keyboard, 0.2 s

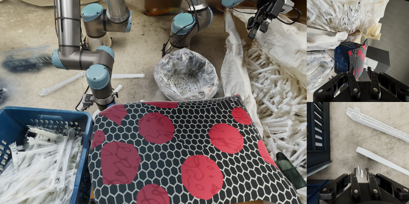R -150 830 441, 4 100 0, 4 0 100, 33. L 379 419 569, -38 36 -85, 17 -88 -45, 49. Camera 842, 5 84 54, 100 -6 0

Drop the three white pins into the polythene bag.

R> x33 L> x1
